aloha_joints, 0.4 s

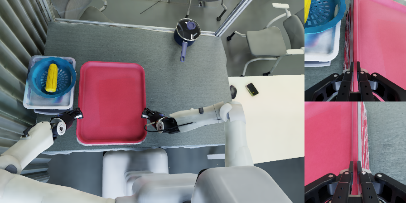R joints -82 -9 119 -103 -84 38 -44, 396 21 151, 58 28 -77, -1 -94 -35, 9. L joints -82 70 -128 -97 31 3 -3, 398 367 151, 57 -29 -77, -1 -94 34, 9. Camera 151 201 1140, 28 -20 -94, -5 -98 19
[-1.429, 1.218, -2.234, -1.701, 0.540, 0.048, -0.053, 0.10, -1.435, -0.165, 2.076, -1.790, -1.465, 0.667, -0.767, 0.10]

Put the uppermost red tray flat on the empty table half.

[-1.437, 1.203, -2.223, -1.755, 0.555, 0.111, -0.029, 0.00, -1.450, -0.214, 2.094, -1.832, -1.441, 0.656, -0.762, 0.00]
